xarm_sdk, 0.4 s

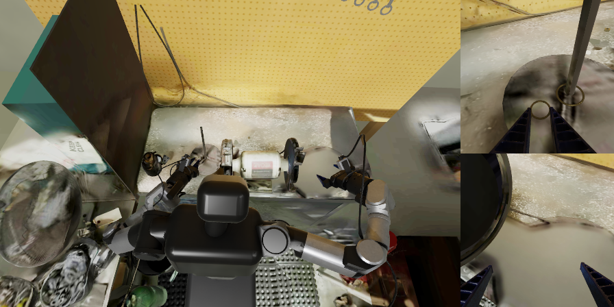R 337 -501 175, 66 42 -62, 53 -85 -1, 103. L 435 141 34, 86 -38 -34, -40 -92 0, 24. Camera -156 -41 1256, 46 0 -89, 3 -100 2
right.set_servo_cartesian([336.6, -501.2, 175.0, -179.2, -51.8, 31.6])
right.set_gripper_position(850)
left.set_servo_cartesian([434.8, 141.2, 33.6, -179.4, -70.1, -24.2])
left.set_gripper_position(194)

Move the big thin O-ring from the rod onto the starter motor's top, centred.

left.set_servo_cartesian([430.9, 135.4, 42.4, -179.8, -69.5, -23.9])
left.set_gripper_position(420)
